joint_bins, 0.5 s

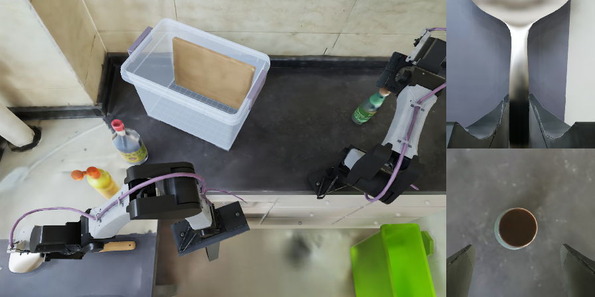R joints -51 50 53 -42 -2 -2, 166 -427 207, 51 -57 -64, -74 -67 0, 66. L joints 82 97 49 3 5 6, 68 630 39, 18 68 -71, 96 -27 -2, 13. Camera -168 275 895, 40 -17 -90, -35 -94 2

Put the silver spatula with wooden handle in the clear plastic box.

128 128 128 128 128 128 192 128 111 149 89 128 128 0
